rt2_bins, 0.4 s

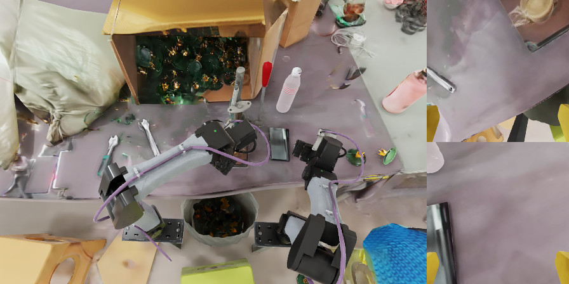R 292 -342 110, 73 -27 -63, -33 -94 2, 92. L 219 32 201, 39 13 -91, -51 -79 -34, 93. Camera -114 17 929, 46 1 -89, 4 -100 0

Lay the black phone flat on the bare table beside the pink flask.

0 116 183 110 129 123 171 0 127 208 135 90 138 205 0
